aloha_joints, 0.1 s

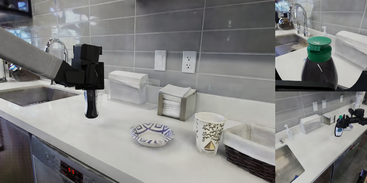R joints 6 89 59 21 -52 -7, 414 176 165, 52 85 -10, 85 -52 -1, 49. Camera 70 -452 304, 68 70 -22, 72 -69 2
[0.105, 1.558, 1.027, 0.369, -0.914, -0.116, 0.66]

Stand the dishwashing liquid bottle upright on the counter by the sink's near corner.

[0.106, 1.568, 1.016, 0.389, -0.913, -0.112, 0.46]
